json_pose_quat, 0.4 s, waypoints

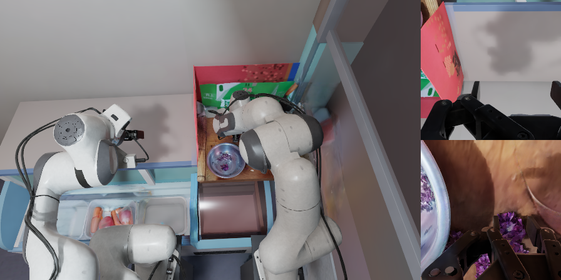R 573 -105 17, 0 1 -100, 99 -10 0, 39. L 345 314 405, 48 0 -88, -3 100 -2, 87. Camera -102 -1 1136, 51 2 -86, 0 -100 -2
{"right": {"position": [0.573, -0.105, 0.017], "rotation": [0.002, -0.742, -0.671, -0.003], "gripper": 0.039}, "left": {"position": [0.345, 0.314, 0.405], "rotation": [0.248, -0.019, 0.968, -0.004], "gripper": 0.087}}

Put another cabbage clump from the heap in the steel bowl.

{"right": {"rotation": [0.004, -0.743, -0.670, -0.001], "gripper": 0.022}}
